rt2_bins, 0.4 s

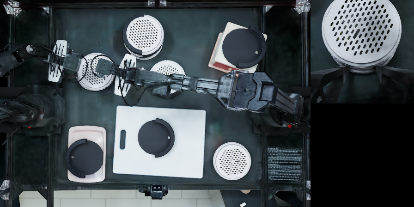R 143 156 24, 17 51 -85, -96 29 -1, 5. L 170 318 31, -9 -38 -92, -98 21 0, 50. Camera 2 -5 867, 3 1 -100, 0 -100 -1

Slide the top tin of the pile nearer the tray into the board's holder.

0 106 105 157 125 129 133 239 101 104 154 128 128 134 47
